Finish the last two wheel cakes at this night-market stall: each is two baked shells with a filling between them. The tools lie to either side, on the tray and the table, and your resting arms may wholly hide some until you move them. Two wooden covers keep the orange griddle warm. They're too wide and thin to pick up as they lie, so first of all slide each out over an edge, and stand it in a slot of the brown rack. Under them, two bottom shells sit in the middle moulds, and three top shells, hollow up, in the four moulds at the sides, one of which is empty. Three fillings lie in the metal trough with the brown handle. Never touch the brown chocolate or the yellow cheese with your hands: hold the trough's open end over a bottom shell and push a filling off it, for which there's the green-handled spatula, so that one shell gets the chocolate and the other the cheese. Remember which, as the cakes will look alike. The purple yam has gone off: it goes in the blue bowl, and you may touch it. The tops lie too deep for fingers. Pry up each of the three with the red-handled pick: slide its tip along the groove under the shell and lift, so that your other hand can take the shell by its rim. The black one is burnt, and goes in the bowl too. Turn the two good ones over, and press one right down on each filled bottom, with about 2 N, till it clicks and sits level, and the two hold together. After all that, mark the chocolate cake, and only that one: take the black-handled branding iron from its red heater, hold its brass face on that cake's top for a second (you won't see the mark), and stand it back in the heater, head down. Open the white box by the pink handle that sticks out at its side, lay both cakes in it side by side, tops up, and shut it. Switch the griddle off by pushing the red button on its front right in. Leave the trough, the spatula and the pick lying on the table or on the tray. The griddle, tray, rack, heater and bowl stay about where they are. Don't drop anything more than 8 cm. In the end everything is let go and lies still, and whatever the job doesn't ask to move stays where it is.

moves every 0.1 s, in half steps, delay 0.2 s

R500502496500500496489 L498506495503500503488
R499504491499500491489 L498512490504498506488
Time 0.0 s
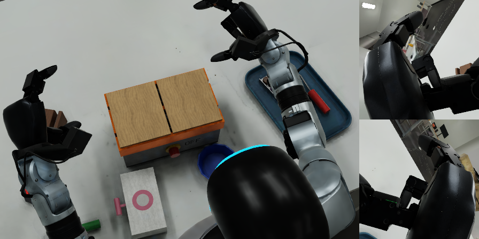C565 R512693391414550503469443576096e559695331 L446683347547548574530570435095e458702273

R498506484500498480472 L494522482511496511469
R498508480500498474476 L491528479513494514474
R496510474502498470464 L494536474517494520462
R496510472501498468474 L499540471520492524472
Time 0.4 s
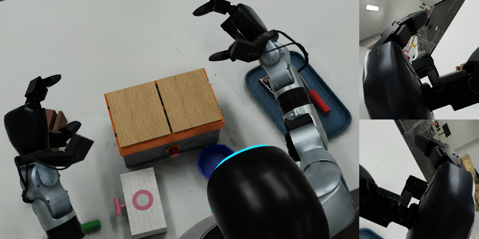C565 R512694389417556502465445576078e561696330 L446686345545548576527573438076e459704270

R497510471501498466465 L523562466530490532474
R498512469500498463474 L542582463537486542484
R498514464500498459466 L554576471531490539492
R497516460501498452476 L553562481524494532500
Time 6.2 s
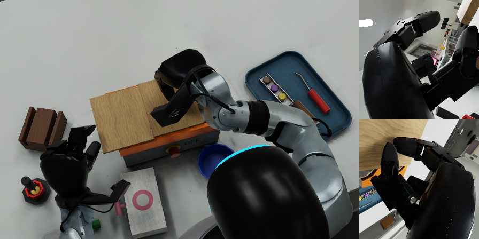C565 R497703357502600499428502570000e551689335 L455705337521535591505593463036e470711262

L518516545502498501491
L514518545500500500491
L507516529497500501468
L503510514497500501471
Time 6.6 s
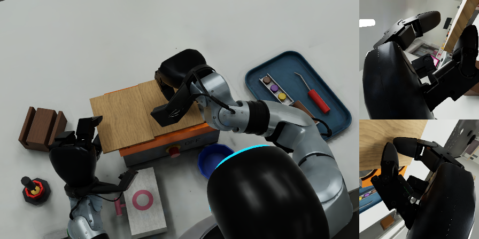C565 R497703357502600500428502570000e551689335 L458706343520533592506594466033e472712266

L502504505500500500483
L502500505
L503500503
L503500503
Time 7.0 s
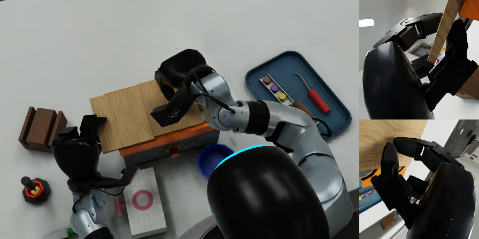C565 R497703357502600500428502570000e551689335 L458708346520533592506594465008e472712269

hold
hold
L498480499
L494460498
L490442493
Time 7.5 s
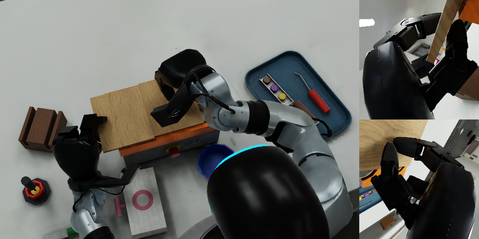C565 R497703357502600500428502570000e551689335 L458708346520533592506594465008e471712269

L484434491
L488454493
L492474494
L495488496
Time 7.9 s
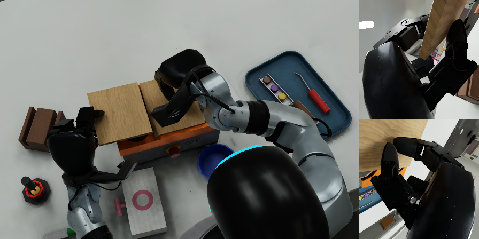C565 R497703357502600500428502570000e551689335 L458700346521535591505593464007e471712269

L495490496
L495490496
L497492497
L497494497
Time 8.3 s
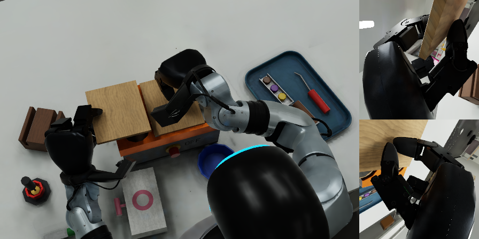C565 R497703357502600500428502570000e551689335 L457698346521534592505593464007e471712269

L499498497
hold
hold
hold
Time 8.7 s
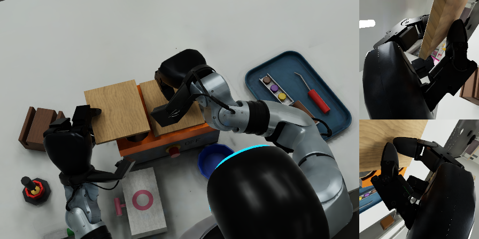C565 R497703357502600500428502570000e551689335 L457698346520533592505593465007e471712268

L487498499493494491497
L477498499486488481497
L458498495474476463497
L446498495466468451497
R515500515 L438500493461462444497
